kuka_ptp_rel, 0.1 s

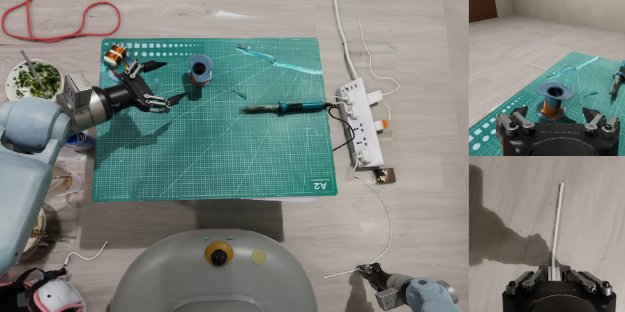R joints -68 58 7 24 -74 27 -5, 18 -511 13, -1 5 -100, 95 30 0, 18. L joints 44 -65 -10 -68 -8 4 44, 559 98 375, 51 -72 -47, -82 -58 0, 86. Camera 293 7 989, 13 -7 -99, -1 -100 7

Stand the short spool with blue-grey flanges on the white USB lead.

R: PTP_REL {A1 0.59, A2 0.11, A3 -0.27, A4 -1.17, A5 -0.30, A6 0.77, A7 0.90}
R: GRIP(6.6)
L: GRIP(85.0)
